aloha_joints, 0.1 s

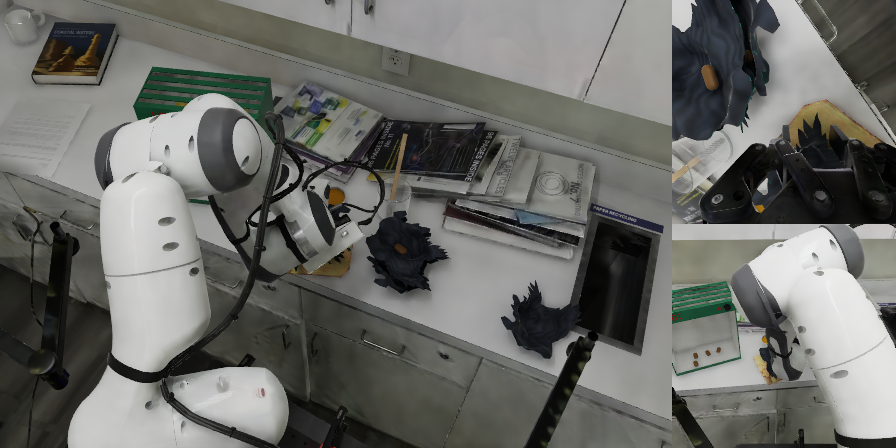R joints 39 47 -28 -126 -29 181 -7, 559 86 57, 29 -24 -92, -77 51 -38, 48. Camera -135 -285 1227, 52 28 -80, 47 -88 0
[0.687, 0.820, -0.491, -2.202, -0.502, 3.166, -0.123, 0.55]

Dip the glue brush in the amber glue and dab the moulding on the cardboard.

[0.644, 0.680, -0.456, -2.253, -0.494, 3.096, -0.151, 0.55]
